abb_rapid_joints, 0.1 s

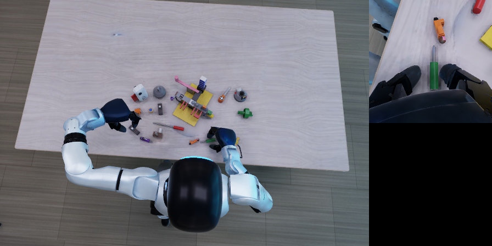R joints 3 -34 35 -26 -41 34 -3, 179 -86 21, -12 50 -86, 97 23 -1, 26, tips -17 74 127, -16 107 125, -51 51 53. L joints -32 99 -41 21 -10 -71 -10, 196 236 199, -29 -18 -94, 42 -90 4, 25, tips 2 66 126, 3 98 131, 43 43 56. Camera 31 27 996, 23 1 -97, 3 -100 0
T_ROB_R: MoveAbsJ [3.4,-33.9,35.4,-26.1,-41.4,33.9,-3.1], vmax, fine, tool0;
T_ROB_R: g_MoveTo 25.9;
T_ROB_R: Set_thumb [-17.0,73.7,127.0];
T_ROB_R: Set_index [-16.3,107.2,125.5];
T_ROB_R: Set_middle [-51.3,50.9,53.5];
T_ROB_L: MoveAbsJ [-31.8,99.2,-41.2,21.1,-10.5,-70.9,-10.1], vmax, fine, tool0;
T_ROB_L: g_MoveTo 24.6;
T_ROB_L: Set_thumb [2.3,66.4,126.1];
T_ROB_L: Set_index [3.1,97.6,131.3];
T_ROB_L: Set_middle [42.7,42.5,56.4];

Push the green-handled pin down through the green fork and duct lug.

T_ROB_R: MoveAbsJ [2.9,-32.7,36.8,-23.9,-42.3,33.7,-4.3], vmax, fine, tool0;
T_ROB_R: g_MoveTo 22.7;
T_ROB_R: Set_index [-16.2,107.0,125.5];
T_ROB_R: Set_middle [-51.3,50.9,53.4];
T_ROB_L: g_MoveTo 31.1;
T_ROB_L: Set_thumb [2.1,67.1,125.9];
T_ROB_L: Set_index [2.9,97.1,131.1];
